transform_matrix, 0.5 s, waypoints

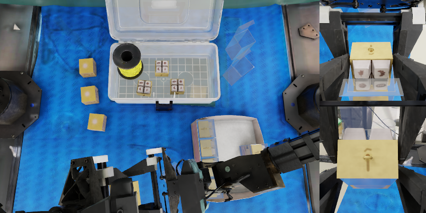R -216 83 216, -15 99 -1, 99 15 2, 50. L -214 69 262, 7 -48 -87, -99 -15 0, 41. Camera -138 10 678, 20 0 -98, 1 -100 0
right matrix: -0.016 0.989 -0.148 -0.216 0.003 0.148 0.989 0.083 1.000 0.016 -0.005 0.216; gripper: 0.050
left matrix: 0.130 -0.989 0.071 -0.214 -0.863 -0.148 -0.482 0.069 0.487 0.001 -0.873 0.262; gripper: 0.041

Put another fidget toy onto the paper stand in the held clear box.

right matrix: -0.014 0.989 -0.149 -0.216 0.002 0.149 0.989 0.083 1.000 0.014 -0.004 0.216; gripper: 0.040
left matrix: 0.134 -0.988 0.073 -0.214 -0.870 -0.152 -0.469 0.070 0.475 -0.001 -0.880 0.261; gripper: 0.056
